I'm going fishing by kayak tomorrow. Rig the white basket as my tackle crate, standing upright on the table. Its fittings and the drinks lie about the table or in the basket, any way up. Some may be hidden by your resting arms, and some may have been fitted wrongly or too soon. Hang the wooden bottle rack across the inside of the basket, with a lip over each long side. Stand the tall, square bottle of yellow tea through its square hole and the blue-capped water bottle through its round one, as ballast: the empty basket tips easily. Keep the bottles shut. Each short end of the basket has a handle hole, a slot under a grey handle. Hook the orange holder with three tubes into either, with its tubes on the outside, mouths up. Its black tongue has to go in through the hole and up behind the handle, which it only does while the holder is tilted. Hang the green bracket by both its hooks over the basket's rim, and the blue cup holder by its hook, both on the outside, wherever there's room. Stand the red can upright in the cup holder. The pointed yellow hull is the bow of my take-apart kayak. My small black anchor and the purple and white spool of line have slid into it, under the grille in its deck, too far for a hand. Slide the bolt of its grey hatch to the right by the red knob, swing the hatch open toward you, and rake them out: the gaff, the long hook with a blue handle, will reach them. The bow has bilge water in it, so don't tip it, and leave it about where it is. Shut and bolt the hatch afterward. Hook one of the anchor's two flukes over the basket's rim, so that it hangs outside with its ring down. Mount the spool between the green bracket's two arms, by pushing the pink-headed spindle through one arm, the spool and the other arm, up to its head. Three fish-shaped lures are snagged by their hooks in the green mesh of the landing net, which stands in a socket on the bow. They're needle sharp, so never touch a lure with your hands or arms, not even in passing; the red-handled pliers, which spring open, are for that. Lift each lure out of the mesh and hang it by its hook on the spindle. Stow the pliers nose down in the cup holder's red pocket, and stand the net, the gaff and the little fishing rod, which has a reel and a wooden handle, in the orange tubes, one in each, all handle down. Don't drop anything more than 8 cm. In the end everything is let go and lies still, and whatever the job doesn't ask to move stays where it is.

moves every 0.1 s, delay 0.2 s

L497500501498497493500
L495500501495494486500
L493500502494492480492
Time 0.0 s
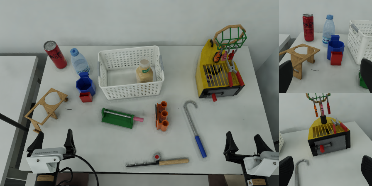C564 R580671293504519598598517492088 L428670297496517599600496505089

L493495502494491477492
L494489502496490477492
L494488503496490477495
L494489503496489477494
L494489503496489477495
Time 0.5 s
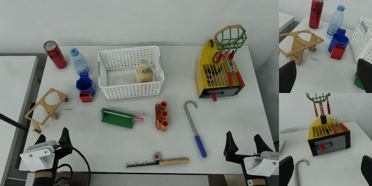C564 R580671293504519598598517492088 L425673298490530595595474518079

L494489504496489478493
L494490504496488478495
L495490504497489480495
L496490504497490482500
L498491503499493487500
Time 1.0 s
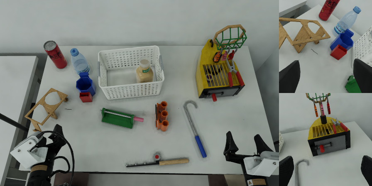C564 R580671293504519598598517492088 L422673298484543589578450538068

L500491503500496490500
L499492504499494488495
L498491504498491484495
L497491505497488480493
L497492505497487479495
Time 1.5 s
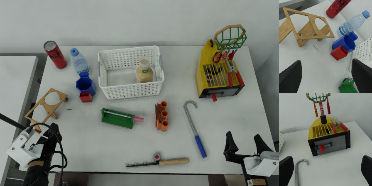C564 R580671293504519598598517492088 L420673299483550585565441548063

L496493506496487479493
L495494505495487479495
L496494505495487480493
L496494505496486480495
L497495506496486478494
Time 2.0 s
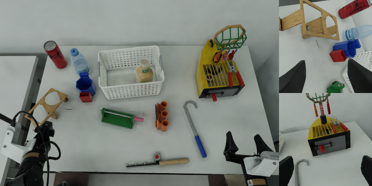C564 R580671293504519598598517492088 L418673300482562577537432563052

L497496506496486479500
L497497506496487479494
L499497507497486478495
L499497507497486478494
L500497507497486478495
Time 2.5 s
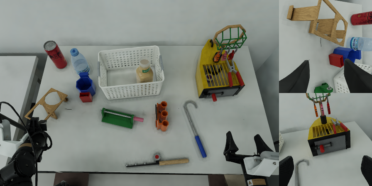C564 R580671293504519598598517492088 L415673302485571569508432572043

L500498507496486478494
L500498507496486477500
L501498507497486477494
L502499507497486477500
L503499507497486477495
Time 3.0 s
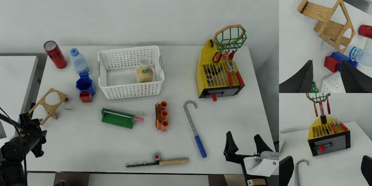C564 R580671293504519598598517492088 L412675305491580560473440575033

L503499507497486476500
L504499508498486476500
L505499508498486476500
L506499508498486476500
L506499508498486476500
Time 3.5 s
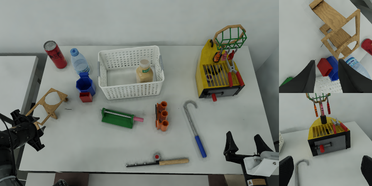C564 R580671293504519598598517492088 L409679307500585553444456570029

L507498508498486475500
L508498508498486475500
L510495506499491481500
L511494506499492482500
L512494506500492481500
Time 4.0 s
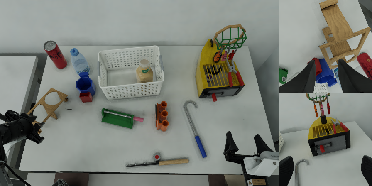C564 R580671293504519598598517492088 L406681310508586550424473559029

L512494506500492481500
L512494506500492481500
L512493506500492480500
L513492506500492481500
L515490504501496485500
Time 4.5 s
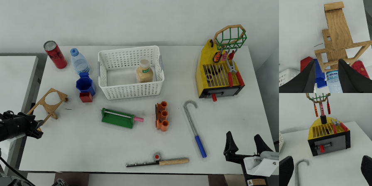C564 R580671293504519598598517492088 L403684312514586548413488547029

L517488503502499488500
L517487502502501490500
L518487502502501491500
L518486502502501491500
L518487502502501491500
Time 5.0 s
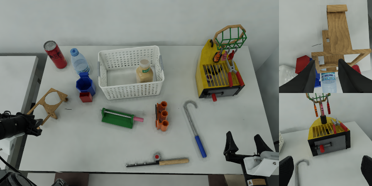C564 R580671293504519598598517492088 L402685313516586548410493543029

L516488501502502492500
L514491500502502494500
L510494498501502497500
L506497498
L503499499
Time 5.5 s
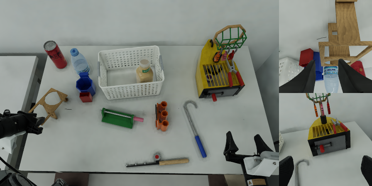C564 R580671293504519598598517492088 L405682314522584550410499543029

hold
hold
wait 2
L503510505
L505517509
L505517509
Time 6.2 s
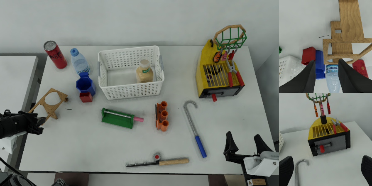C564 R580671293504519598598517492088 L407682314523584550410499543029

L504519509
L504518509
L504518508
L503516507
L502513505
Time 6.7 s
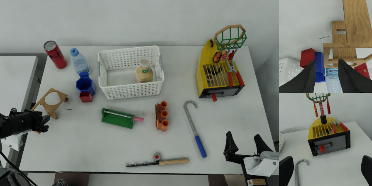C564 R580671293504519598598517492088 L409687317523583550410499543029

L502512504
L502512504
L503513504
L503513503
L502510501499501500472
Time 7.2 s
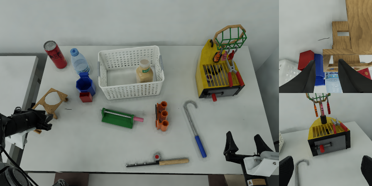C564 R580671293504519598598517492088 L409690320523583551409499543029

L501507500499501500472
L501506499499501500487
L501506499499501501493
L501506499499501501493
L501505499499501501493
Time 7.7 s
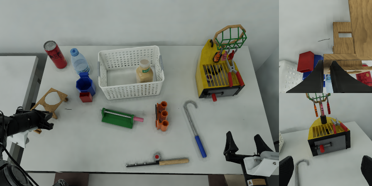C564 R580671293504519598598517492088 L410691320523583551409499542008

L500505499
L500505498
L501504498
L501504498
L501504498
L501504498
L501504498
L501504498
L501504498
L501504498
L501504498
L501504498
L501504498
L502492498
L502480498
L506468495502501502493
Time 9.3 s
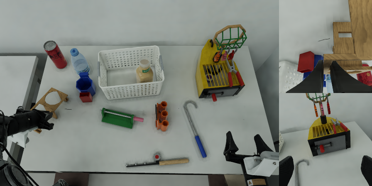C564 R580671293504519598598517492088 L410691320523583551410499543008

L510457491506503506493
L510460493507503506493
L514464491508507510493
L517465489509510513493
L519468487510513516493
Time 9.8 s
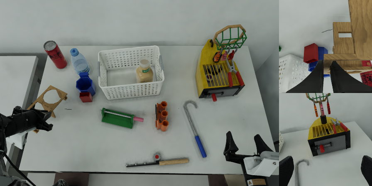C564 R580671293504519598598517492088 L413681317520582553412492546008

L519474486509515517493
L516480488508516518493
L513483490508516519493
L509485492507515520493
L507485494507515520493
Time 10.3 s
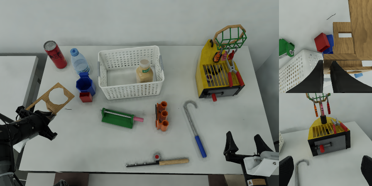C564 R580671293504519598598517492088 L422672311516579559427469561008

L504485496507515520493
L502485498508515521493
L501486499508515521493
L500486500508514521493
L498485502509514521493
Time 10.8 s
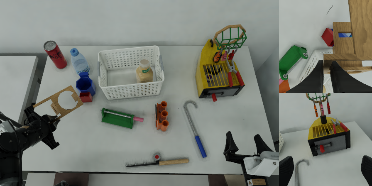C564 R580671293504519598598517492088 L427669307513579560451452573008

L497484503509514522493
L496484505509514522493
L496483506510514522493
L495482507510514522493
L495481508511515522493
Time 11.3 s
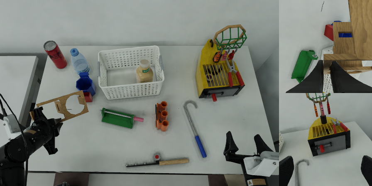C564 R580671293504519598598517492088 L430668305510577563482440578008

L495480509511515522493
L495479510512515523493
L495479510512514523493
L495478511512514523493
L496477512513514523493
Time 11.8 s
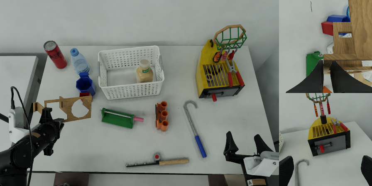C564 R580671293504519598598517492088 L433666305509575566515434573008

L496475513514515522493
L497473514514515522493
L497473515515515523493
L499471516515515522493
L499469516516515522493
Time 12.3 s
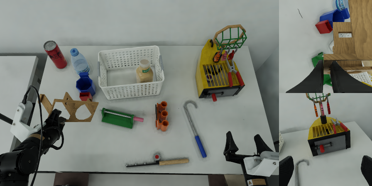C564 R580671293504519598598517492088 L435663305508571569550437559008

L500469517517515522493
L501466517518515522493
L502465518519515522493
L503464518519515522493
L504463518519516522493
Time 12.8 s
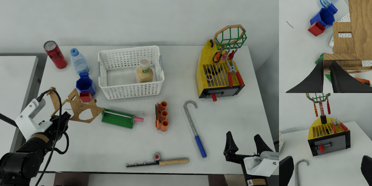C564 R580671293504519598598517492088 L438661306510568573573445541008

L505462518520516521493
L507460518521516521493
L509458518521516520493
R493490501497498506500 L510457518522516520493
R487479503495495513500 L511456518522516520493
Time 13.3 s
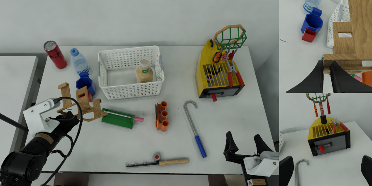C564 R580671293504520598598517492088 L442657308513562577592463514008

R481467505492494518494 L513456518523516520493
R478451507493494521494 L514455517523517519493
R476446509493494522494 L516456517523517519493
R475448511492495522500 L519456516523517518493
R473450513491496521495 L521456515523517517493
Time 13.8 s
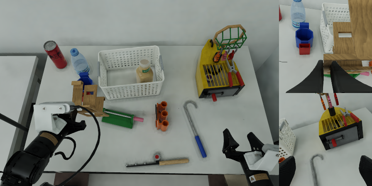C564 R573665295492532594592538495081 L447652310519555581598485487008

R472451514490496521500 L521456515523517517493
R479461510494497514500 L516460514520513512493
R478463510494498514500 L517460513520513511493
R474462512492499515500 L520460512521514512493
R479465511494500512500 L518461511520511509493
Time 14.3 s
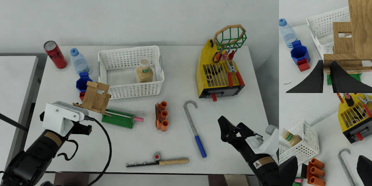C564 R564654299479542588581558492077 L453648311526549583595504468008

R477464513494501512494 L520460511520512509493
R474463514492501512494 L521459511521513510493
R477466513494501510500 L520461510520512509493
R474466512493501511500 L522461509520513509493
R471467513492501511500 L524460508521513509493
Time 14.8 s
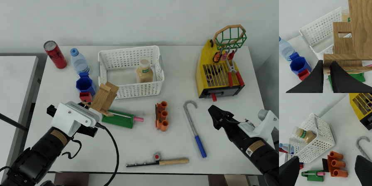C564 R553646303469551581570570483072 L459646312532546583587521455008

R473468512493502510500 L522460507521513508493
R470469511493502510493 L523461507521513508493
R466471511491502510493 L525461506521514509493
R468470510492503509500 L526462505520513507493
R466472508492503509500 L526462504520513508493
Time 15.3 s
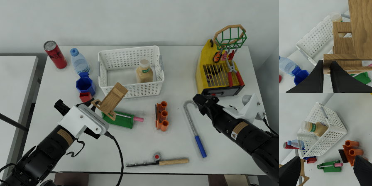C564 R539641308462560571558575468066 L466644312540542582573539444008

R464474507491504509500 L527463504520514507493
R465474506492504509500 L528463503520514507493
R469476504493504508500 L529465503520514507493
R475477503496504506500 L528466503518513505493
R481478501497503505500 L526467503518512504493
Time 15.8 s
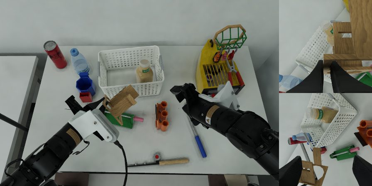C564 R524638311459567562549573453066 L473642312546540580559553439008

R486477501499503504500 L523467502517511503493
R492477501501502504500 L520467502515510501493
R494477500502502504500 L519468502514509501493
R496477500502502503500 L518470503513508500493
R497476499502502503500 L518471503512507499493
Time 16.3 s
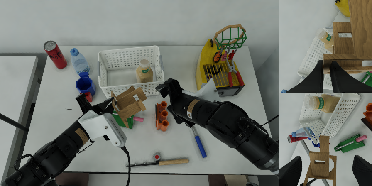C564 R514639312457571556544571444066 L479642312550539577546563438008

R498476500502502503500 L518471503513507499493
R498476500503501503500 L518471503513508499493
R498476500503501503500 L517470503512508499493
R501476499504501502500 L515470503512507498493
R504476499504501502500 L512469503511505496493
